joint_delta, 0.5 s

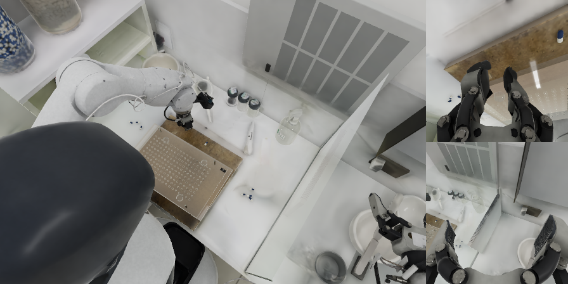R joints -59 -23 119 -102 0 -13 72, 460 -438 474, 88 39 -26, 40 -92 -3, 120. L joints 143 91 -100 -76 -71 -9 -42, 480 190 66, 0 0 -100, -41 -91 0, 18. Camera 143 -190 999, 33 24 -91, 59 -81 0

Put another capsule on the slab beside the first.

L500413605499802255646501
